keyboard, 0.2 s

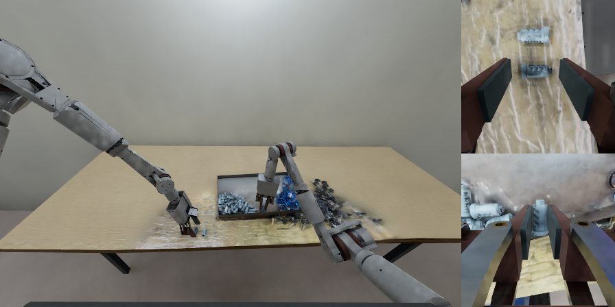R 156 641 451, 0 100 0, 97 0 -23, 15. L -148 647 349, 24 97 -3, -12 0 -99, 48. Base. Head 0 36. Camera 679, 0 59 81, 100 0 0

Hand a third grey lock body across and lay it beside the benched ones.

R> a6 r13 i1 j2 x15 L> d8 r10 w3 l2 z2
